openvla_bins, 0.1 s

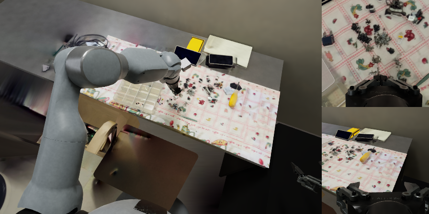R 508 194 624, -3 -47 88, 100 -2 2, 101. L 81 -66 955, 17 33 93, 55 75 -37, 3. Camera 879, 0 -45 -89

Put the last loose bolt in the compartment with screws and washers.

128 128 128 128 128 128 255 125 126 126 127 129 126 0
